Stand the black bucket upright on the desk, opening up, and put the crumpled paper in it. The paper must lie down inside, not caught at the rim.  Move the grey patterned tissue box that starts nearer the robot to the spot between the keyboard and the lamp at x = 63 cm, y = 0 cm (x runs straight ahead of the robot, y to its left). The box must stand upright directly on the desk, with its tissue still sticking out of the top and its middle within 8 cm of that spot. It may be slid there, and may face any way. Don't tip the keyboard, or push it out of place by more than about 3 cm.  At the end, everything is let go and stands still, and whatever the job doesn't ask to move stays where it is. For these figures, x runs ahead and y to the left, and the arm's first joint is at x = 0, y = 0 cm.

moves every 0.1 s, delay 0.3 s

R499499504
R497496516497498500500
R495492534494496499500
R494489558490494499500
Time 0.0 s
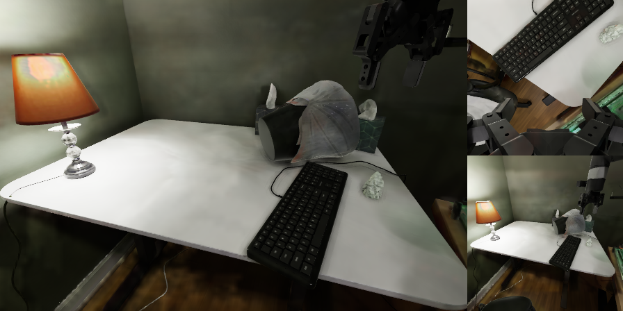C528 R559519336499600498594501534085

R495487582487492500500
R500488607484491502500
R509492628481490504500
R510496605484492504500
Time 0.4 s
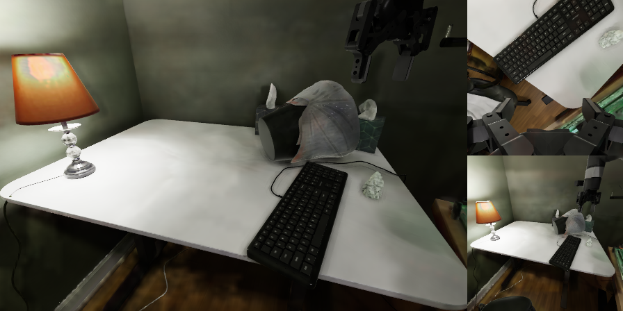C528 R558516346500600493593502537085

R521502617483491507500
R534510626483491510500
R530510601486493509500
R544517613486493512500
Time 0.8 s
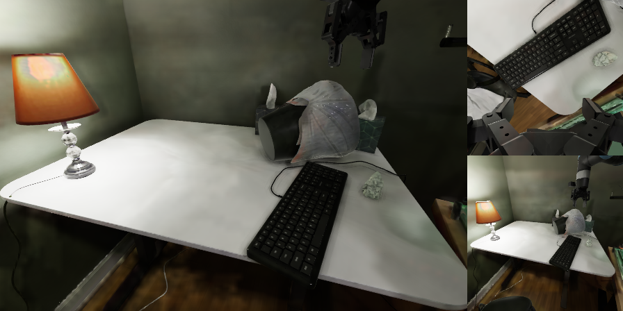C528 R559514373498598480590510543085

R556524617486494515500
R548522593489495512500
R559528597489495514500
R566532593490496516500
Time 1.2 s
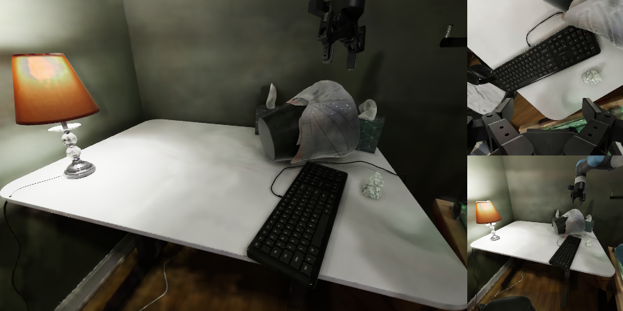C528 R567516400492594468585523547085

R572535589491496516500
R569535578492497516500
R557529559494498513500
R539521538496499509500
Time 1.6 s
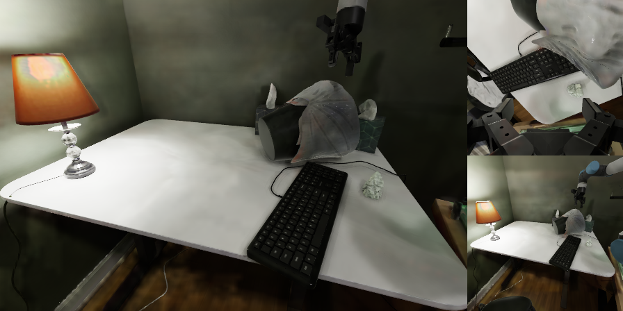C528 R581523424482590459579537548085

R524513521498500505500
R513508510
R506505504
R503503502
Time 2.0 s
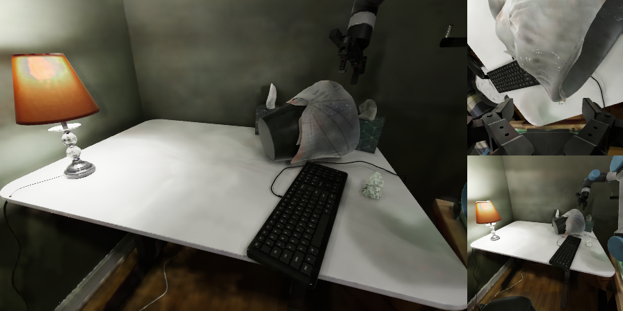C528 R594529437474586455574547548085

R501503501
R501502501
hold
hold
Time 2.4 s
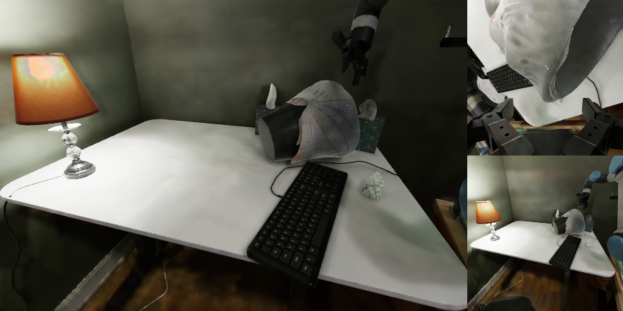C528 R595530438474585455574548547085

hold
hold
hold
R498501500498499503500
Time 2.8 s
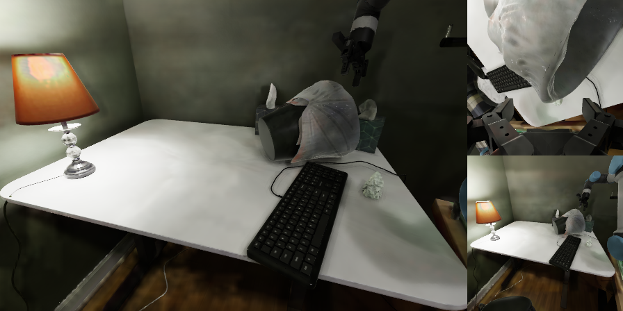C528 R596530438473585455574548547085

R496503501497499506500
R492507503494498511500
R489511505492497515500
R487513506491497517494
R485514506491497518494
R483513504493498515484
R482512502495498511484
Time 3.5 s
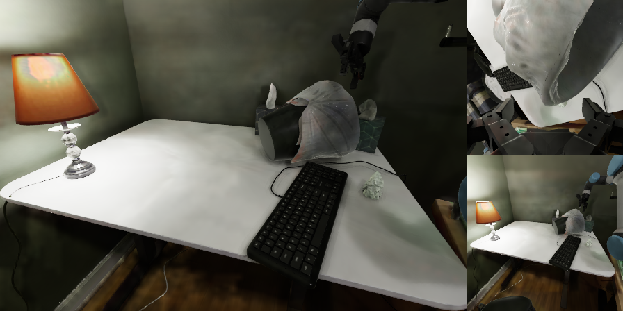C528 R594532439468581451569556546085

R480511500497499506480
R479510498498499503481
R478510497499500502480
R477510496500500501481
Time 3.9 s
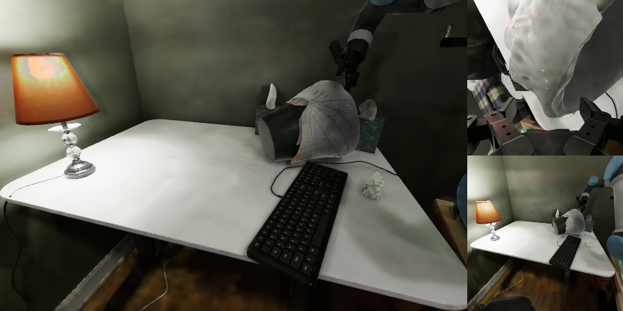C528 R590535440458572445560567543071

R479510496500500500460
R482509496500500500460
R487506497500500500460
R491504497500499500460
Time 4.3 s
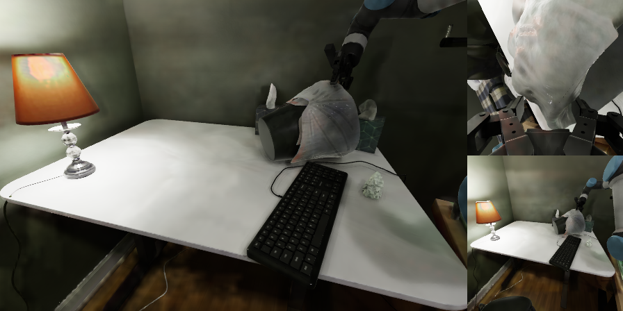C528 R585537440457571444559568543052

R494502498500499500463
R496501498500499500477
R498500498500499500479
R497500498500500500479
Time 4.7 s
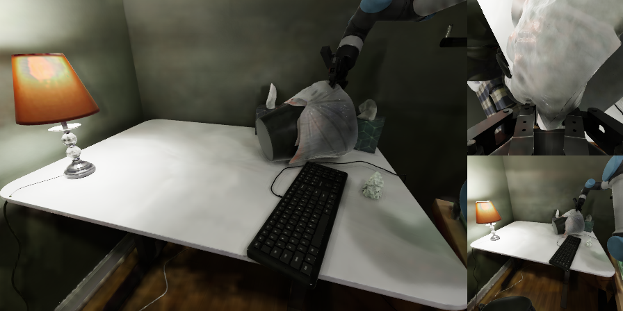C528 R582538439457571445559568543021

R493497497500500500479
R488493496
R484490495
R485490495
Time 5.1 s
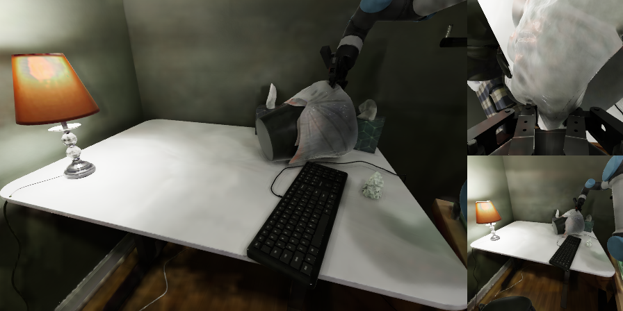C528 R582538439457571445559569543021

R483488495
R482487494
R480486494
R482488495
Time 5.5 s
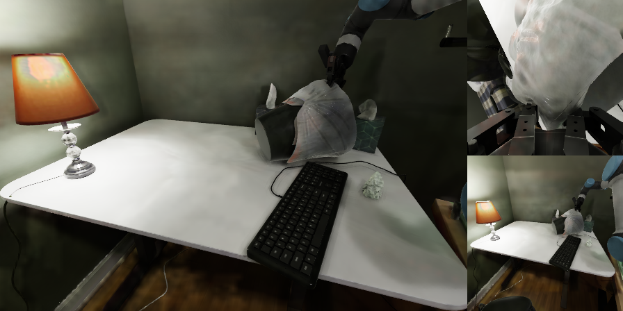C528 R580537439457571444559569542020

R481487494
R481487494
R479486494
R482488494
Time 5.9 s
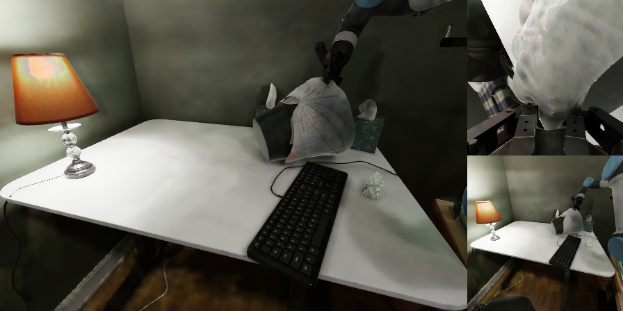C528 R576535438457571444559569542019

R482488494
R482488494
R481488494
R482489494
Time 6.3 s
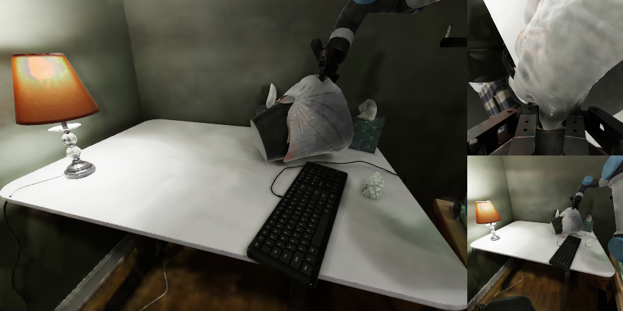C528 R572532437457571444559569542017

R482489495
R483490495
R484491495
R485492495
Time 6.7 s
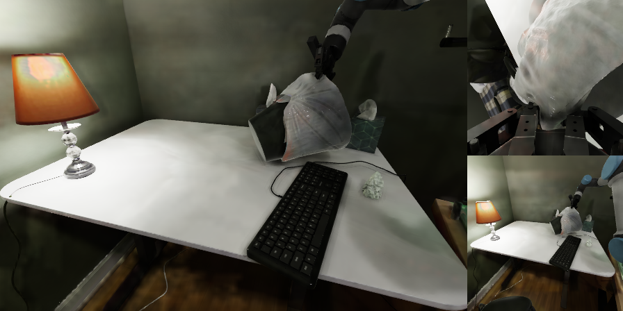C528 R567530436457571444559569542016

R486492495
R488493496
R489493496
R490493496
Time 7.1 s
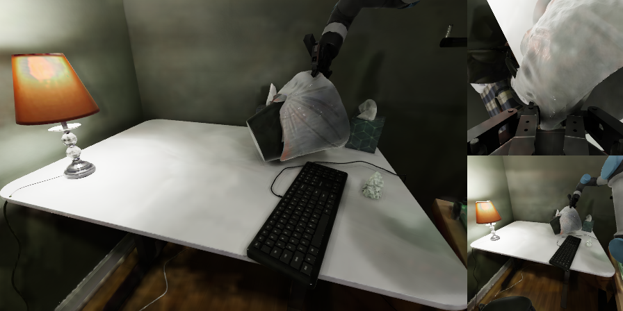C528 R564529435457571444559569542016

R491494497
R491494497
R492494497
R492494497
